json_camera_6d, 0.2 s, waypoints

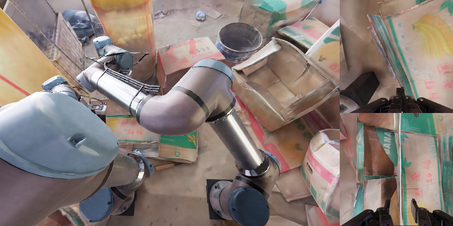R -274 -91 812, 3 69 72, -8 72 -68, 40. L -339 101 718, 32 69 65, 36 -72 59, 0. Camera 945, -1 -42 -91
{"right": {"position": [-0.274, -0.091, 0.812], "rotation": [0.996, 0.038, -0.081, -0.083, 0.724, -0.684], "gripper": 0.040}, "left": {"position": [-0.339, 0.101, 0.718], "rotation": [-0.876, -0.051, 0.479, 0.364, -0.722, 0.588], "gripper": 0.000}}

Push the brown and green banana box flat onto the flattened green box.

{"right": {"position": [-0.260, -0.090, 0.801], "rotation": [0.997, 0.065, -0.045, -0.078, 0.752, -0.654], "gripper": 0.000}, "left": {"position": [-0.325, 0.106, 0.735], "rotation": [-0.876, -0.049, 0.481, 0.364, -0.722, 0.589], "gripper": 0.000}}
